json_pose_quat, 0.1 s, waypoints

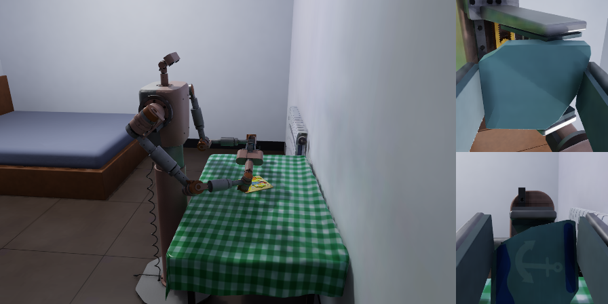R 454 124 209, 1 97 24, 100 0 -1, 38. L 453 145 193, 0 -95 33, 1 33 95, 40. Camera 513 -1776 863, -10 93 -34, 99 10 0
{"right": {"position": [0.454, 0.124, 0.209], "rotation": [0.559, -0.439, -0.430, -0.556], "gripper": 0.038}, "left": {"position": [0.453, 0.145, 0.193], "rotation": [0.814, 0.580, 0.003, -0.003], "gripper": 0.040}}

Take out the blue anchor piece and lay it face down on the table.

{"right": {"rotation": [0.557, -0.440, -0.433, -0.555], "gripper": 0.032}, "left": {"position": [0.454, 0.145, 0.194], "rotation": [0.815, 0.580, 0.002, -0.001], "gripper": 0.032}}
